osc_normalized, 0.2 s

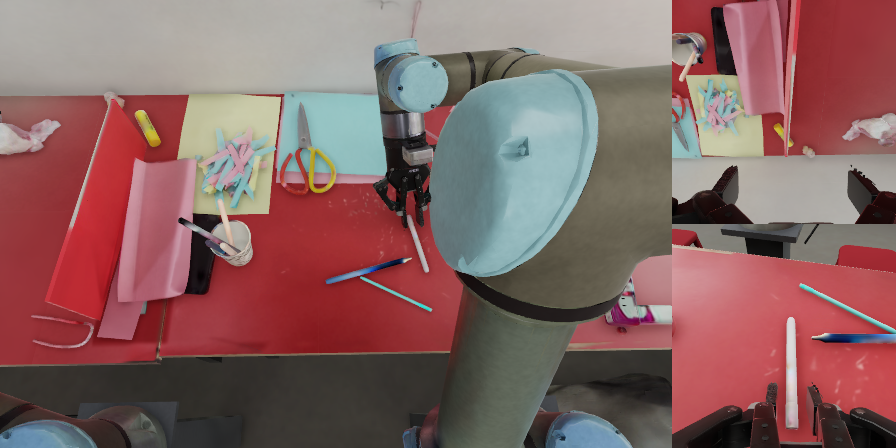R 403 -182 23, -66 -15 -74, -22 98 0, 27. L 372 380 406, 45 1 -89, 1 100 1, 87. Camera 70 -22 754, 41 -1 -91, -2 -100 1

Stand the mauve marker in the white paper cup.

[0.000, 0.000, -0.014, 0.000, 0.000, 0.000, 0.47, 0.000, 0.000, 0.000, 0.000, 0.000, 0.000, -0.99]
